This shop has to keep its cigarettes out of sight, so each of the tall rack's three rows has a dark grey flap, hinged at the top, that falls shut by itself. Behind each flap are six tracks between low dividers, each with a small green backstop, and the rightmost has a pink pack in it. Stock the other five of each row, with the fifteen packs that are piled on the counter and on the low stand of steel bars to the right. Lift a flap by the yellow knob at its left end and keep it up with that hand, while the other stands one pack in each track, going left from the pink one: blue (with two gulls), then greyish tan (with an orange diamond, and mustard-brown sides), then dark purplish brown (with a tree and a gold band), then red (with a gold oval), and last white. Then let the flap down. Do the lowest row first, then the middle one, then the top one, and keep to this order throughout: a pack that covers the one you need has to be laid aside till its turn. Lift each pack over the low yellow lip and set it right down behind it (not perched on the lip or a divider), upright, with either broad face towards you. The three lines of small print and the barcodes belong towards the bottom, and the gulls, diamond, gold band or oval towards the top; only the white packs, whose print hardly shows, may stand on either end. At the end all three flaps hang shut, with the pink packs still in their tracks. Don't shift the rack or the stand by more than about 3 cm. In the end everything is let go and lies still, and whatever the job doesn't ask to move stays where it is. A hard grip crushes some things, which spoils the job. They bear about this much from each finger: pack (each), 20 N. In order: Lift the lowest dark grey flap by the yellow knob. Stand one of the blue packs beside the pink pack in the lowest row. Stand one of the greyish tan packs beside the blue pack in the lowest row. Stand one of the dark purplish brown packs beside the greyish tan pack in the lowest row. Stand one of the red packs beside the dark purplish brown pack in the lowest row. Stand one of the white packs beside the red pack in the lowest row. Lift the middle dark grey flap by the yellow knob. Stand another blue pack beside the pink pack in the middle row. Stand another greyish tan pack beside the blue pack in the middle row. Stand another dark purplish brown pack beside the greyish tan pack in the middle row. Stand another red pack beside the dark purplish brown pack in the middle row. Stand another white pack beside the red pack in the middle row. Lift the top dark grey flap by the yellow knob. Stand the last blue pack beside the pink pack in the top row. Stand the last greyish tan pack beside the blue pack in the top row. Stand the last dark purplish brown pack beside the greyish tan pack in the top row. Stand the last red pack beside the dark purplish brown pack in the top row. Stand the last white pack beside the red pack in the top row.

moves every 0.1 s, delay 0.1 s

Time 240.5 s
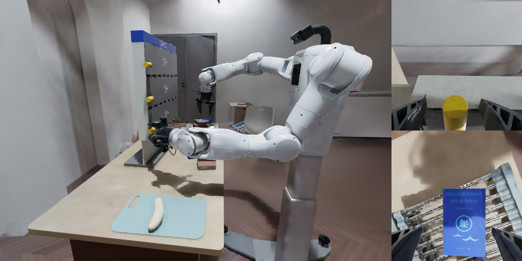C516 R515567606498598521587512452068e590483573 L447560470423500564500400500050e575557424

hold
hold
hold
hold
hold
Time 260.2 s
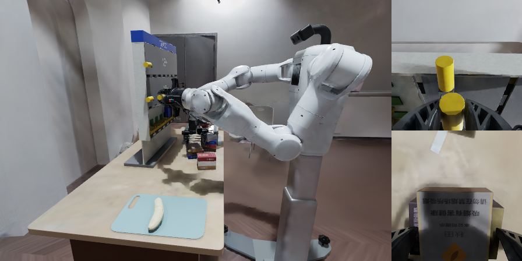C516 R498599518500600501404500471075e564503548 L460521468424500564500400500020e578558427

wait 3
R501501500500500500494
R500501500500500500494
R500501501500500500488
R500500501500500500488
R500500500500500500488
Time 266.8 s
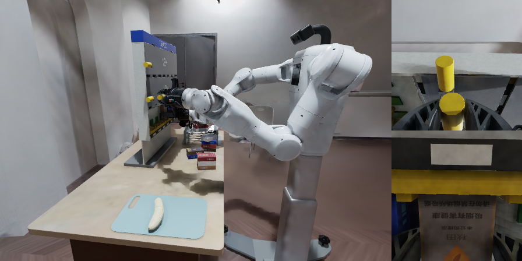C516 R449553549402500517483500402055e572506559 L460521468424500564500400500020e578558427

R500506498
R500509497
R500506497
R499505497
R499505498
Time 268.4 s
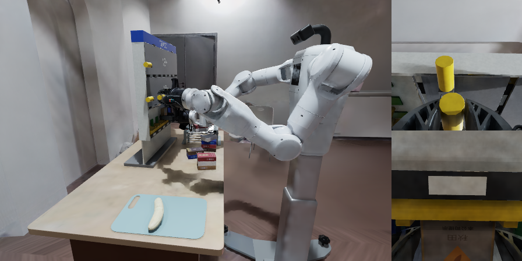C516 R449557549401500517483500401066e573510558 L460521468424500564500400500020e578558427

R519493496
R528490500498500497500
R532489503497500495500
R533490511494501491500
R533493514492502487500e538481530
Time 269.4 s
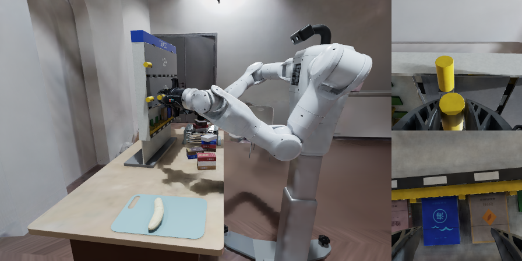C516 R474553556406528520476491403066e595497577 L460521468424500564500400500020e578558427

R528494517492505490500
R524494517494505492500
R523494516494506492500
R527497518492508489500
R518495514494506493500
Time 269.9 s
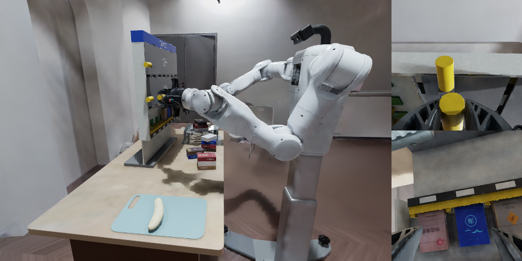C516 R488553565415547524465484408066e608493581 L460521468424500564500400500020e578558427

R516495512494506493500
R522501514492508489500
R520499516491510488500
R517500514491511488500
R513500513492511489500
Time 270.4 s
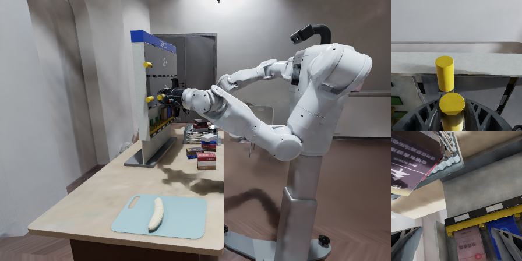C516 R499554572431567528448480417066e615491583 L460521468424500565500400500020e578558427

R511502511492511489500
R508503508492511489500
R506503507492511488500
R504503506492511488500
R502502505493512489500e479501495
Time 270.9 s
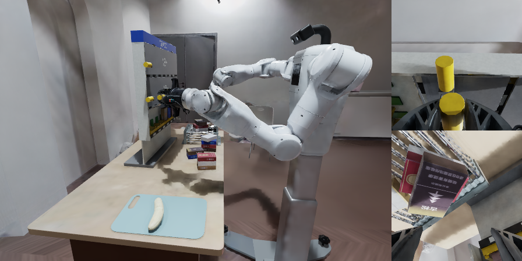C516 R505557576454584528428483433066e610489582 L460521468424500565500400500020e578558427

R501503504493512489500e477502494
R502507501492512488500
R501505502492512488500
R500504502493512489500
R500503502494511490500
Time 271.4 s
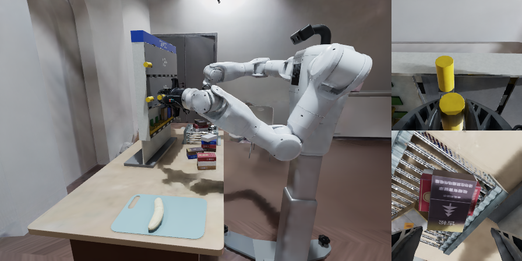C516 R507559578479595522412492453066e599488578 L460521468424500565500400500020e578558427

R500503501494510491500
R499505501496506494500
R499507501498503497500e489493493
R500508501499503497500e492491494
R499502503
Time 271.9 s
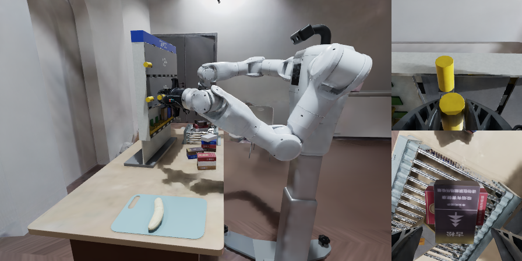C516 R508562579493598516406499465066e591487575 L460521468424500565500400500020e578558427

hold
hold
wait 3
R499510501499500500510
R498520503499501500510
R500526504500501499505
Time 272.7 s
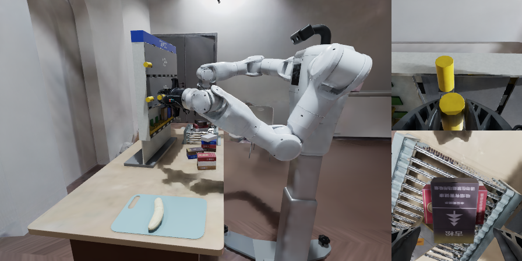C516 R507564580494598516406499467073e589487574 L460521468424500565500400500020e578558427

R500523504
R501518503
R501515502
R501509501
R501507501e498496498
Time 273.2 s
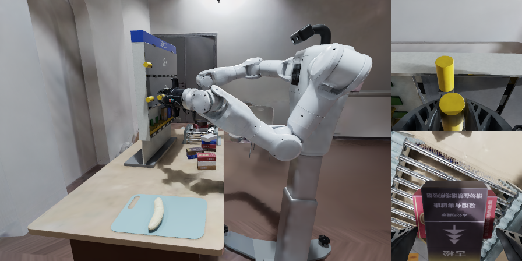C516 R506573581494599516405500467075e588490573 L460521468424500565500400500020e578558427

R500507502e497496498
R500507503
R499507501
R500509501
R501508501
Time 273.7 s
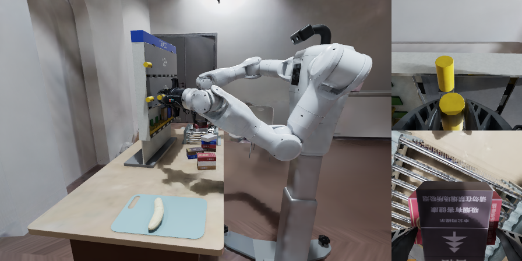C516 R506576582494598516405500467075e587489572 L460521468424500565500400500020e578558427

R501505501
R500502500
hold
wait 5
R500500500500500501494
R500500500500500501494
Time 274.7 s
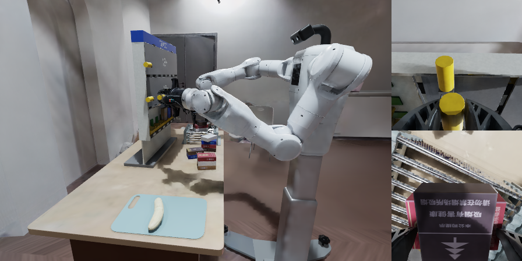C516 R506578582495599516406500467075e586490572 L460521468424500565500400500020e578558427

R501500500500501500488
R501500501500501500488
R501500501500500500488
R500500500500500500488
R500500500500500500488
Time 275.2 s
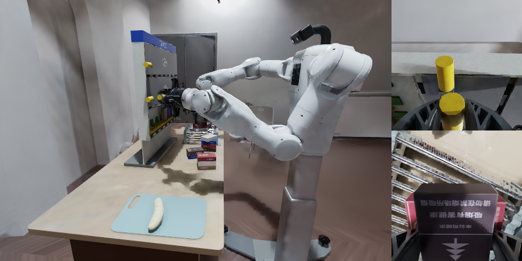C516 R506578582494598516405500467057e586490572 L460521468424500565500400500020e578558427

R500500500500500500488
R500490500500500500494
R500480499500500500494
R497478498502495504494
R496483497504491507504
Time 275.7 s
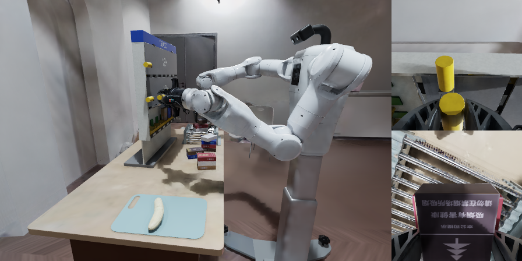C516 R506573582493598517406500466055e588489573 L460521468424500565500400500020e578558427

R497488495506488509500
R497490495507487510500
R497492493507487511500
R497492493507487511500
R497492491507486511500
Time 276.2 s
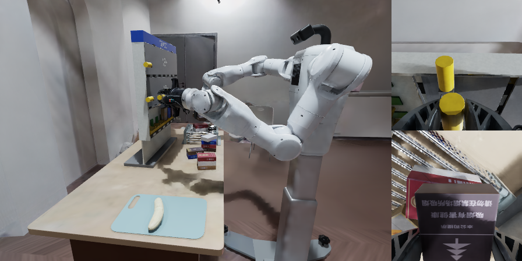C516 R504568580472593526417490446055e598487578 L460521468424500565500400500020e578558427

R496492490507487511500
R495492489508488511500
R494492488508488511500
R493492485508488512500
R492493484508488512500
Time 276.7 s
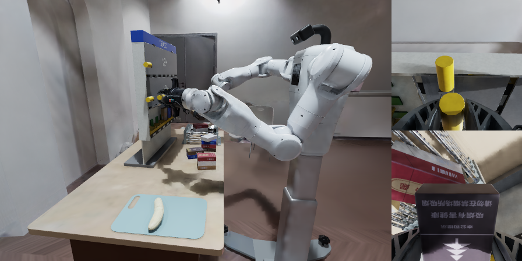C516 R501563576450581529433484428055e606488581 L460521468424500565500400500020e578558427

R491494481508488512500
R491494481508489512500
R489495478508489512500
R487495476508490512500
R484495472508490512500
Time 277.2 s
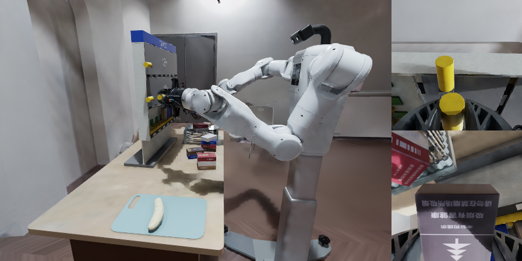C516 R494557566424559528455484412055e608490581 L460521468424500565500400500020e578558427

R482495469509490513500
R481497469508492513500
R481499468508493512500
R487500479506495508500
R487500478505496508500e481511492
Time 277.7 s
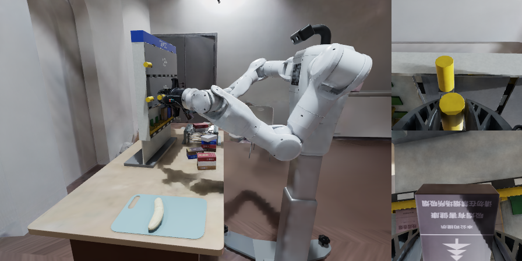C516 R484553552409535523471489405055e598492578 L460521468424500565500400500020e578558427

R481497475506496512500e475514488
R484500476504496509500
R484501477505497509500
R480496475507497513500
R485501477505497509500
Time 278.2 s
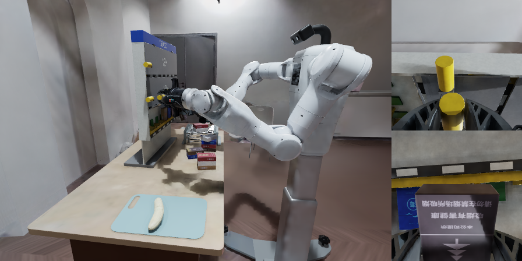C516 R477551543404517521478493403055e588496573 L460521468424500565500400500020e578558427

R487502481504498509500
R485499481505498512500
R487502482504498509500
R489502487504500508500e490521486
R490500489503500509500e493523487
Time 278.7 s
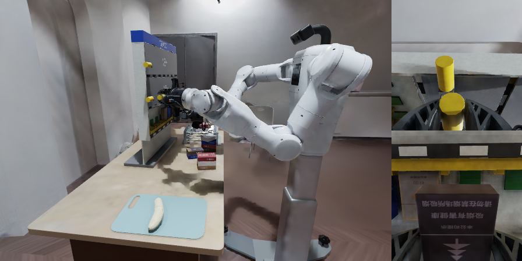C516 R468549532402494517483498401055e576503563 L460521468424500565500400500020e578558427

R491503490502500507500
R495502495501500504500
R494500497
R493500498500500501500
R492499497e502512497
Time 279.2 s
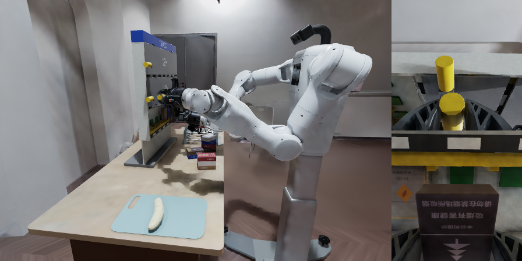C516 R465549529403485517483500401055e573510559 L460521468424500565500400500020e578558427

R492500497501500501500e503514498
R493502501
R494502500500500501500
R496500498
hold
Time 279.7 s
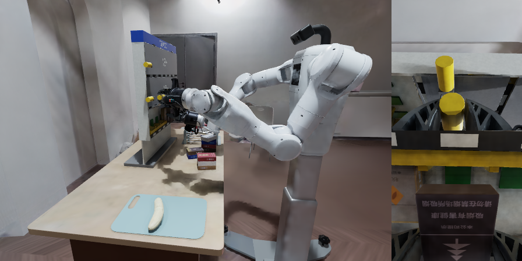C516 R461549528403483516483500401055e573514557 L460521468424500565500400500020e578558427

hold
hold
hold
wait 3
R493501500
R487501501
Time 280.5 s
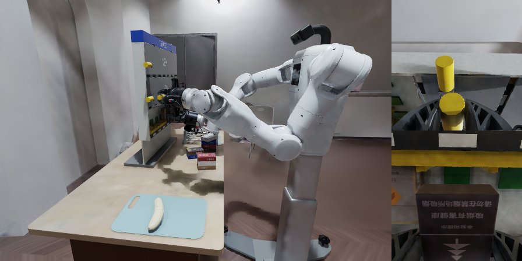C516 R461549528403483516484500401055e573514557 L460521468424500565500400500020e578558427

R482500503
R479500504
R480500504e497512489
R482500503e498513490
R486502504
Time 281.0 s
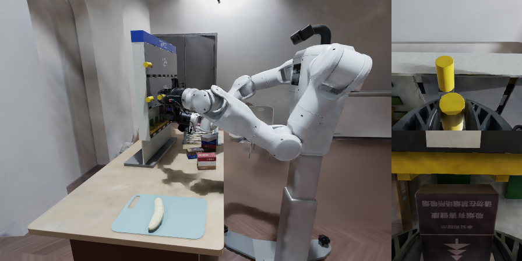C516 R451549529403483516484500401055e570517552 L460521468424500565500400500020e578558427

R488501503
R492502502
R496503501
R498507500
R499509500
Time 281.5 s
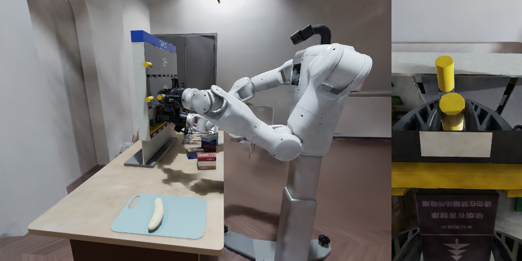C516 R447550530403483516484500401055e569520549 L460521468424500565500400500020e578558427

R500507500
R501506500
R500506500e503510497
R500508500e504512496
R501507502
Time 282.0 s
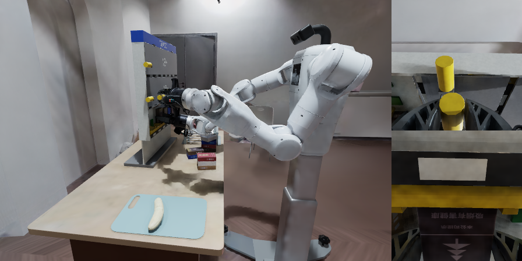C516 R447553530403482516484500401055e570523547 L460521468424500565500400500020e578558427

R500506501
R500505500
R500504500
hold
hold
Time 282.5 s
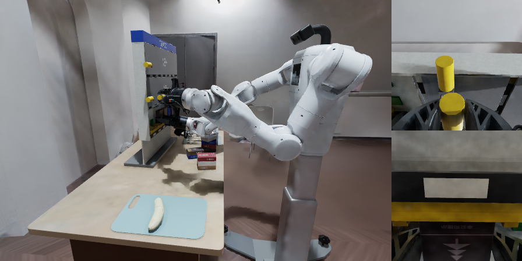C516 R447555530403482516484500401055e570525546 L460521468424500565500400500020e578558427

hold
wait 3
R501501499500500500514
R501501499500500500512
R500500500500500500508
R499498500
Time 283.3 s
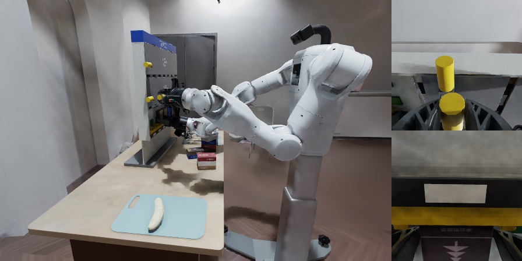C516 R447556530403483516484500401066e570525546 L460521468424500565500400500020e578558427

R509494498
R518491497
R523491497500499497500
R524491496501497494500e519488532
R519492496501494490500e521484533
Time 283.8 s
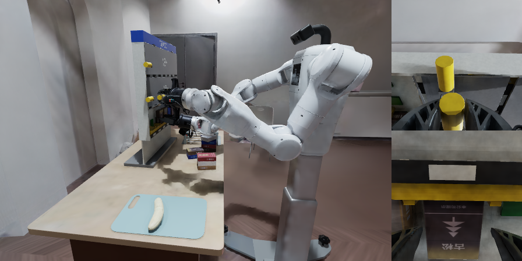C516 R454554528402486515485501401066e573521553 L460521468424500565500400500020e578558427

R514496500500493486500
R510494498500492484500
R509493498500492484500
R510493497501492485500
R511493498501492485500
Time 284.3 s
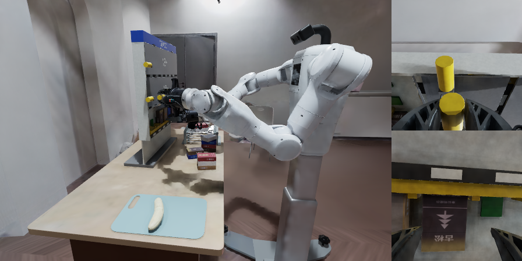C516 R461555525401515501499504400066e582511566 L460521468424500565500400500020e578558427

R512494496501493484500
R512493496501493485500
R513493494500493485500
R513494495500494484500
R514494492501493484500
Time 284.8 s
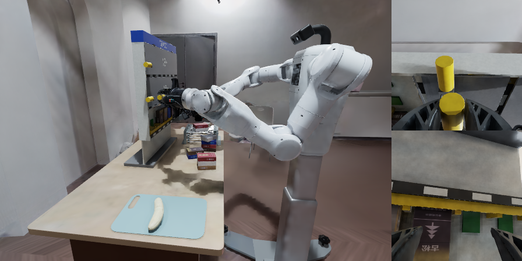C516 R468556522412545489514503401066e588502572 L460521468424500565500400500020e578558427

R516495492501493485500
R518497491501495484500
R519499489501495484500
R519499485501495484500e495495497
R521501483501495483500e492496495
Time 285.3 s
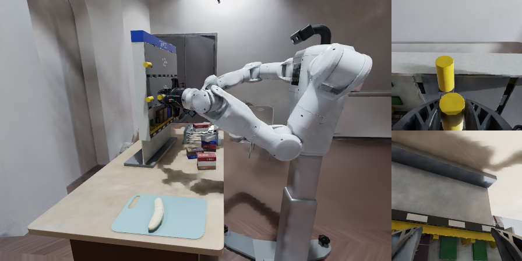C516 R479558517432571482525499403066e588495573 L460521468424500565500400500020e578558427

R522504480501496483500
R523507480502497484500
R513503487501498491500
R512505486501500492500
R519511482502500488500
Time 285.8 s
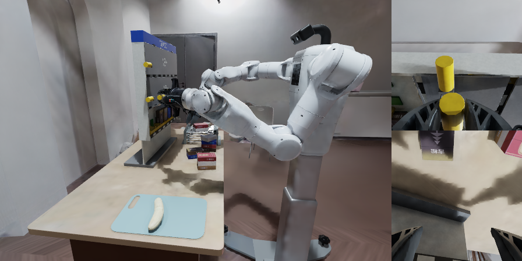C516 R490561508455587480529493405066e582493569 L460521468424500565500400500020e578558427

R519510480502499489500
R517511482503501490500e485488486
R519514480503502490500e482487483
R519515478504501490500
R519517478505503490500
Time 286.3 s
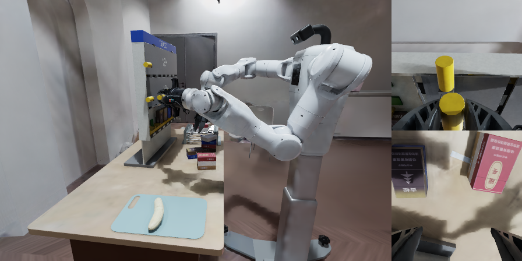C516 R501568498474595484525490404066e575490562 L460521468424500565500400500020e578558427

R517517477505505491500
R516515480504504493500
R509510488503503496500
R507509491503504496500
R507510491504505496500
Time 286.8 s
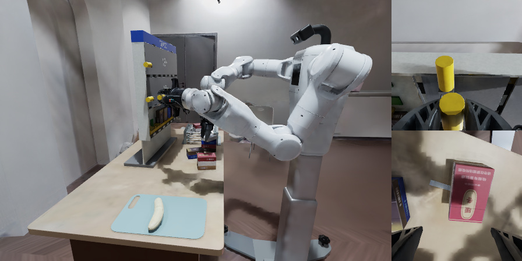C516 R509575488486599491517494402066e567489553 L460521468424500565500400500020e578558427

R507510490504505497500
R506508492503504498500
R503504496
R501505498501501499500
R501506499501502499500
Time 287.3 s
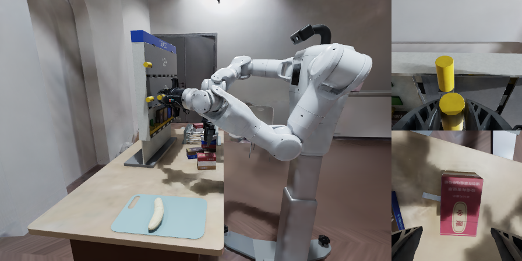C516 R511579485490599497511498401066e563490548 L460521468424500565500400500020e578558427

R502507498
R501507498501502500500
R501508498
R501506499501501500500
R500503500
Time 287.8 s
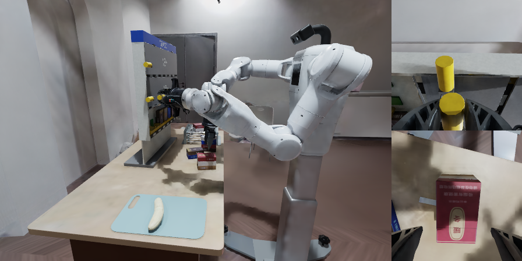C516 R512582483491600498509499400066e562491546 L460521468424500565500400500020e578558427

hold
hold
hold
R499511500501501497510
R498521499501502494510
R499525499501502494505
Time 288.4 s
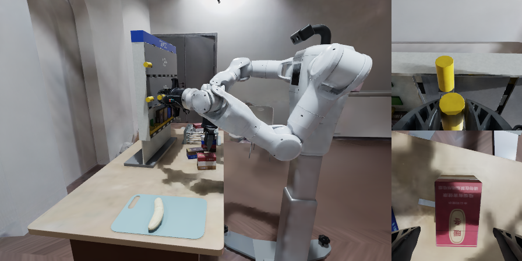C516 R512585483494600499507500400073e561493545 L460521468424500565500400500020e578558427

R499522499500501496500
R500518499500501497500
R500514500
R500508499
R500506499
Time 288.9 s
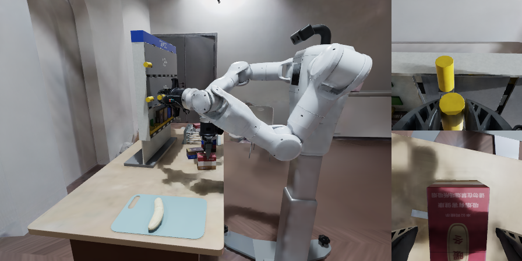C516 R511594483499600500505500400075e559498540 L460521468424500565500400500020e578558427

R500507499
R501508499
R501508499
R500507499
R500507499
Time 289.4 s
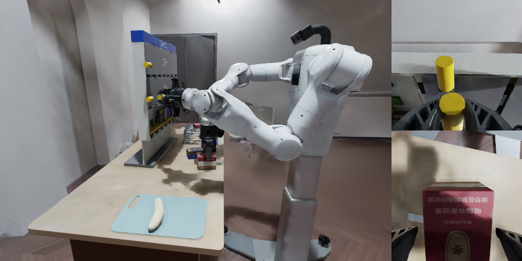C516 R512597483499600500505500400075e559500539 L460521468424500565500400500020e578558427

R500504499
hold
hold
hold
R499500500500500499494
R500500500500500499494
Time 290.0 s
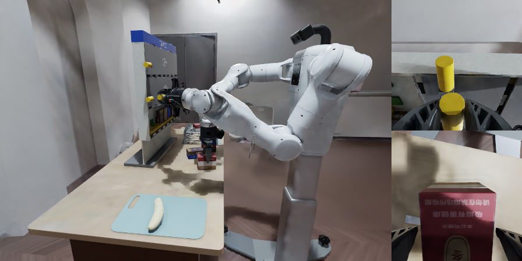C516 R512599483500600500505500400074e559501539 L460521468424500565500400500020e578558427

R500500500500500500488
R501500500500500500488
R500500500500500500488
R500500501500500500488
R500500501500500500488
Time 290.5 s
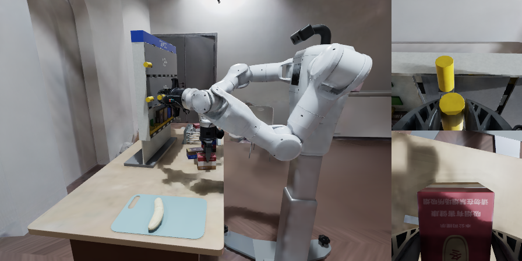C516 R512599483500600500506500400057e559501539 L460521468424500565500400500020e578558427

R500500501500500500488
R499490500500500500494
R499479501500500501494
R494477502501501508494
R492481502502503514504
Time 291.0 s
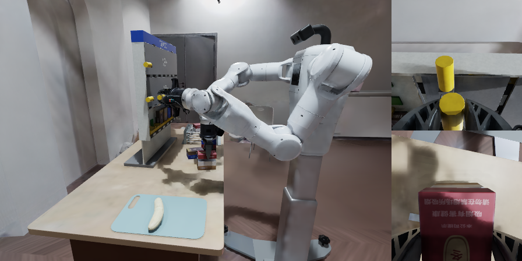C516 R511595483498600501505501400055e560498540 L460521468424500565500400500020e578558427

R493484503502503516500
R492483504502502518500
R490481507502502519500
R489480507502503519500
R485479509502503519500
